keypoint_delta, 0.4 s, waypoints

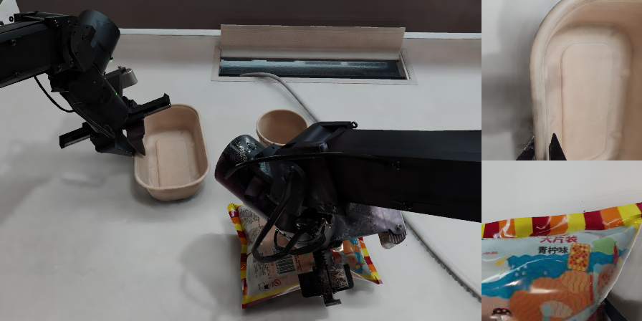R 104 543 361, 29 88 37, 17 34 -93, 74. L -160 557 537, 29 94 17, 94 -32 16, 5. Camera 599, 0 73 68, 100 0 0

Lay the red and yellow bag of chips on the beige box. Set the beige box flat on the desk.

R499454501501505492499499499 L501473500493503498503499500
